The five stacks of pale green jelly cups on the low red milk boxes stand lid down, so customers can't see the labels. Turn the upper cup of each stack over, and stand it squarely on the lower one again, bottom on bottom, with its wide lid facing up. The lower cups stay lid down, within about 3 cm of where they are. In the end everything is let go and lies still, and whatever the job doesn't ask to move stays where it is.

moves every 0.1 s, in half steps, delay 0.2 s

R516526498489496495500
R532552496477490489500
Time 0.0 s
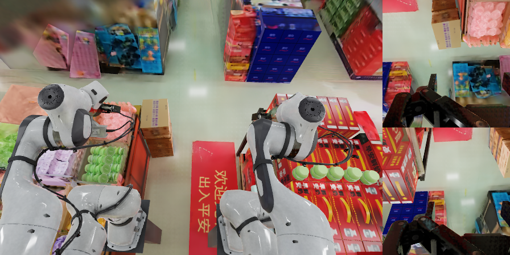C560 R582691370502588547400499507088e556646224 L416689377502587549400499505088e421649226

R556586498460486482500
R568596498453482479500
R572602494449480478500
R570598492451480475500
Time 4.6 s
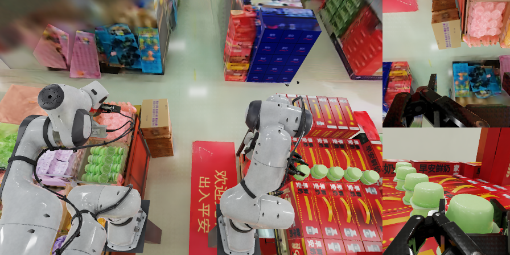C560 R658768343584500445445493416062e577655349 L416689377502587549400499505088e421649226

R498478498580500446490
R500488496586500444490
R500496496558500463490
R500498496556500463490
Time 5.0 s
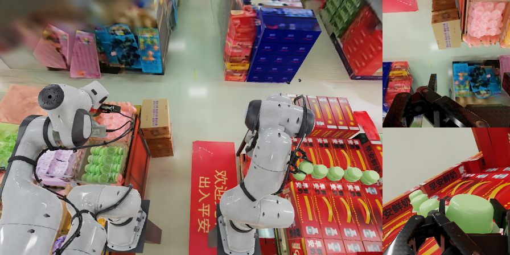C560 R658763343584500446455556431062e575651346 L416689377502587549400499505088e421649226

R498498498543500473490
R498500498554500466490
R498500498543500473490
R500500496554500464490
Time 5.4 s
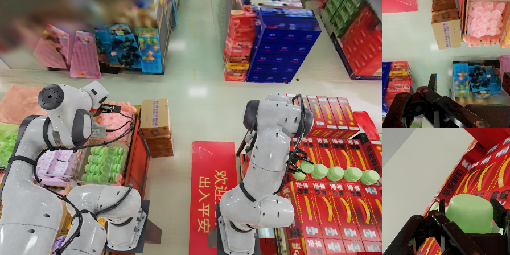C560 R658762343584500446470583453062e574651346 L416689377502587549400499505088e421649226

R500500498543500471490
R500502498554500464490
R500502498545500473490
R498502498554500466490
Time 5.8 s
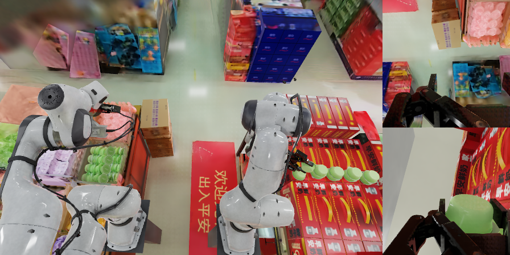C560 R658762342584500446492599487062e572651346 L416689377502587549400499505088e421649226

R498500498543500473490
R498500498554500466490
R500500498543500473490
R500504496552500466490
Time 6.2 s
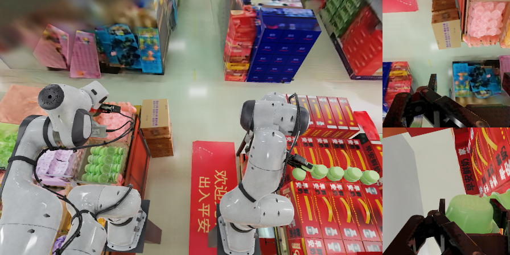C560 R658762343584500446519594529062e571651347 L416689377502587549400499505088e421649226

R500504498543500471490
R500510498554500464490
R500506500543500473490
R500516500552500466490
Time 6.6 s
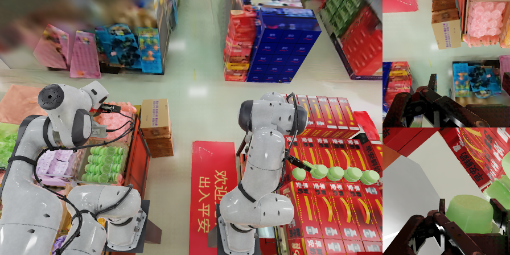C560 R658763342584500446539570560062e570652348 L416689377502587549400499505088e421649226

R498526498575500451490
R500538496567500456490
R498540498549500468490
R500520500524500485490
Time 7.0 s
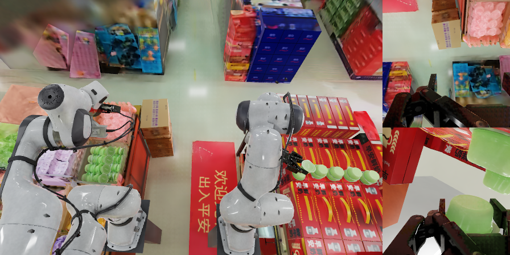C560 R658767342584500446552531580062e569654350 L416689377502587549400499505088e421649226

R500506500506500495490
hold
hold
hold
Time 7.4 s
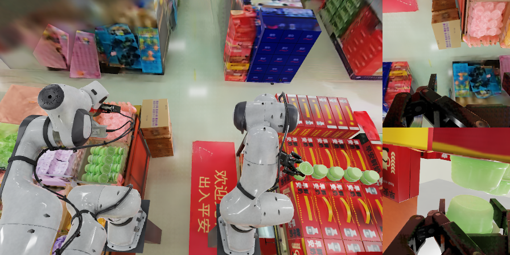C560 R658771342584500446554512583062e568659353 L416689377502587549400499505088e421649226

R500512498
R498526496
R498530498
R498524500
R500512502e479514508
R502508502e473514509
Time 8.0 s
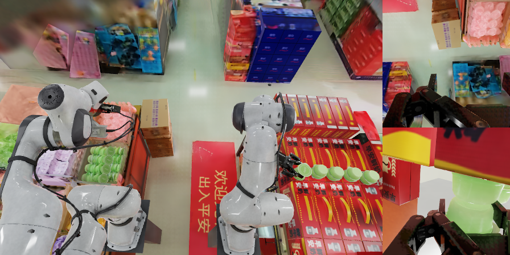C560 R657775341584499446554512584062e566663355 L416689377502587549400499505088e421649226

R500504502500500500519
R498504502500500500519
R502502498500500502519
R504502500500500502510e482506504
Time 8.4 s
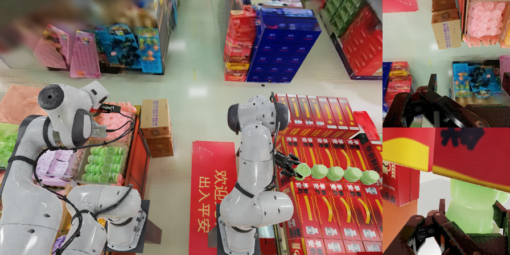C560 R657776342584499446554512584070e563665356 L416689377502587549400499505088e421649226

R485502512e468508504
R468502520
R447502530 L527516511491506491470
R447500532 L553532522484512484470
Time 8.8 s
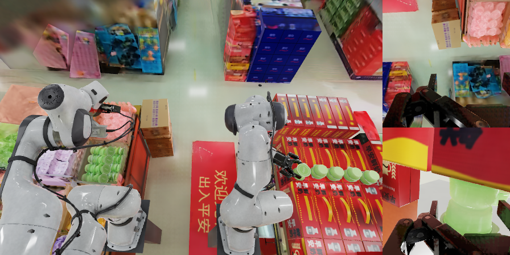C560 R656776343584500446553512584080e560665356 L416689377502587549400499505088e420648227

R463488524503502512500e474472483 L595548541475520473473
R478472515506502521500e486438461 L614550549474522467483
R492460503511498539500 L630548547474522463493
R496458498510496551500 L628542546478520464500
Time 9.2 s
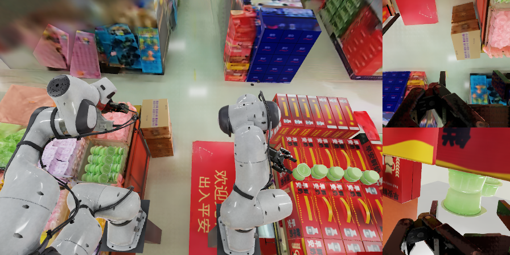C560 R646774349584507446553514584080e557658351 L434698383522592533403518516057e413638241

R508460497509492559500 L633534539482520464500
R516460496505490560500 L635532539484518464500
R529466493505486558500 L637528537486516465500
R537468492506484556500 L637526535486514467500
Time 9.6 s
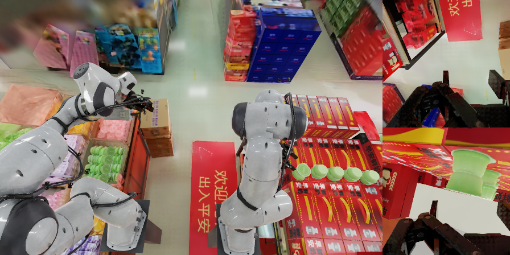C560 R646766350578538450543526586080e563638333 L458706389546587517412542523058e407628262

R555470488510484555500 L641522532488512467500
R567472488514486553500 L638522530490512467500
R589478486520490548500 L640520526492510467500
R599484489523494546500 L642520524492508467500
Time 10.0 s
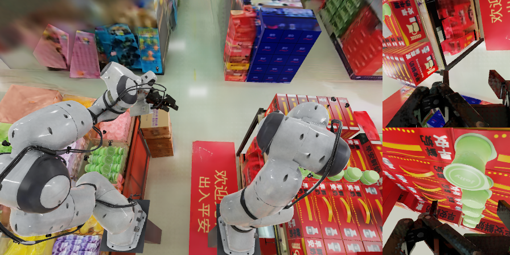C560 R655760348561569461521534592080e574625309 L487711395566575503427563526058e412622285

R613490489525496541500 L641518520492506469500
R572496498515498524500 L582510515496502482500
R566502500512500521500 L584510512496502482500
R539504504508500515500 L547498505498500486500
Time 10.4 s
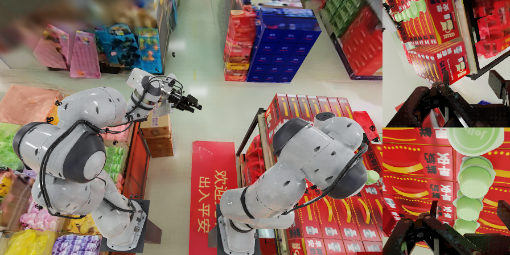C560 R678756344537590476508522597080e581625303 L517717399581559495444579526058e429622302

R588496492514500520500 L591516506496502482500
R558500495510498513500 L557510506499500490500
R584504498514498520500 L589510506498500480500
R602506496515500522500 L609518504495498476500
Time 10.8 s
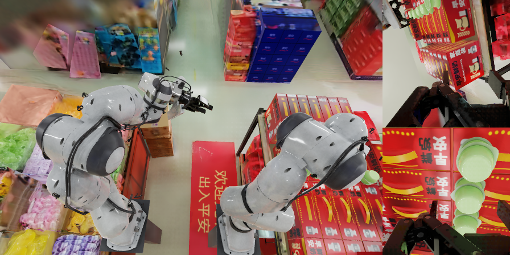C560 R687756343527595482506517598080e586628308 L529717399586551493452584524058e438624307

R638506490517500528500 L649526497495498472500
R638508494515498526500 L653536497495496476500
R627510505517498524500 L642520494495494474500
R633510499512500519500 L620522490496494478500
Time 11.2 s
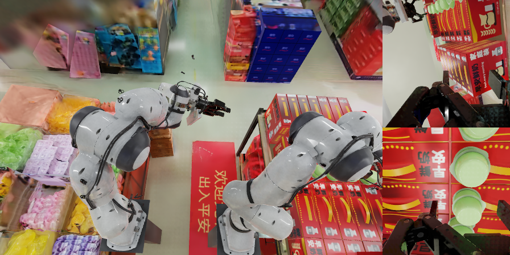C560 R712758341509599493504506600080e604640315 L557722398594534492468593520058e455630315

R634512493508500513500 L610526489496494482500
R607512500503500508500 L579518491497494488500
R579506503 L556512496499496492500
R536498502 L524504499
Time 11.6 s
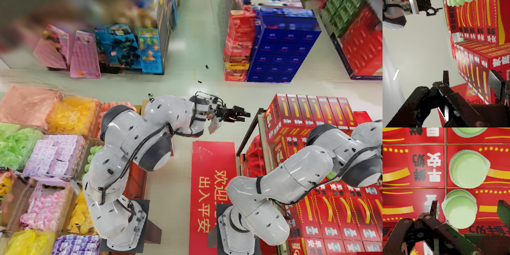C560 R735760340500600499503501600080e621656317 L578727395597522494479596516058e466637319

R512496501 L506500503
hold
hold
hold
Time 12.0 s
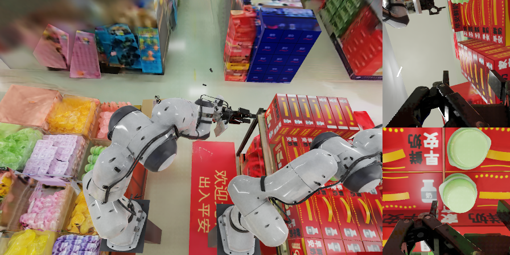C560 R742760340499600499503501600080e628666316 L583728394598520496481597515058e469639320

hold
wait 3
R510518497500476500500
R519536494500452500500
R521560494502462500500
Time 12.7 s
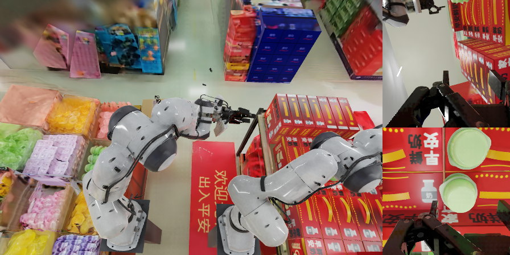C560 R742761340499600499496501600080e629667315 L583728395598520496481597516058e469639320

R514570496502480500500
R504554502500492498500
R502538504
R502522500
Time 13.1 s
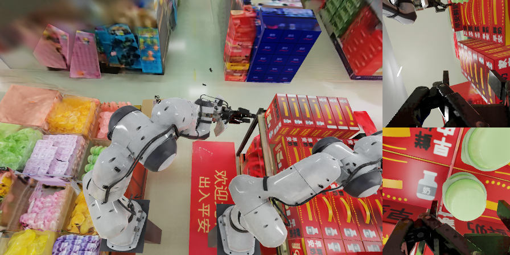C560 R745772339499600500478500597080e632672314 L583728394598520496481597516058e469639320

R500518498
R502510500500500500460
R502502500500500500460
R502500500500500500463
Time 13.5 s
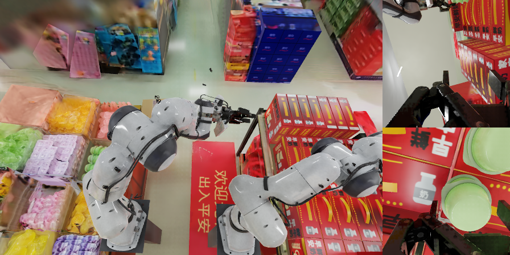C560 R745777339500600500477500597078e633674314 L583728394598520496481597516058e469639320

R500502500500500500473
R500486500500500502480
R500470500500500500480
R495438509500500500480
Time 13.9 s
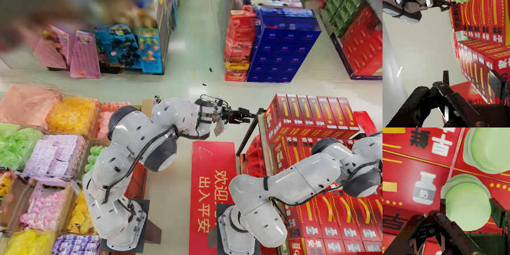C560 R745777339500600500477500597060e633674314 L583728394598520496481597516058e469639320

R486418516
R448422534498504502490
R419434548498510500490
R391462551498514500490 L529508493498498496500
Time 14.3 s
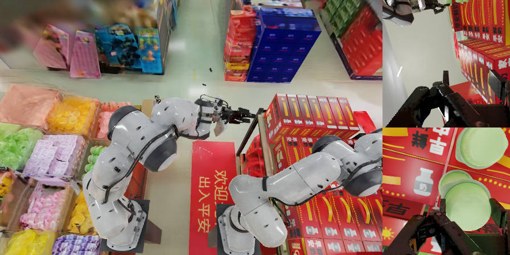C560 R742762343500600501478499598060e628665315 L583728394598520496481597516058e470640320

R386476545498514498490 L557516485497496492500
R383492532500512498490 L600532474496492486500
R383494532500512498490 L617542470494490487500
R378494528500512498490 L624544462494488487500
